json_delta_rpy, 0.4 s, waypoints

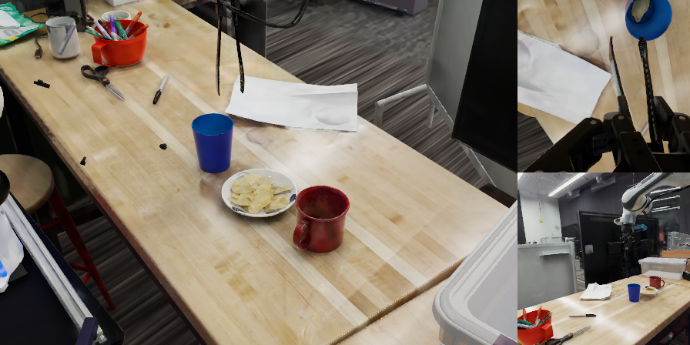R 500 -49 309, 7 17 -98, -92 40 0, 28. Camera -95 -855 690, 51 62 -60, 77 -64 0

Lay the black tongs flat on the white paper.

{"arm": {"position": {"x": 153.9, "y": 39.0, "z": -28.5}, "rotation": {"roll": -19.8, "pitch": 8.9, "yaw": 21.2}, "grip": 0.31}}
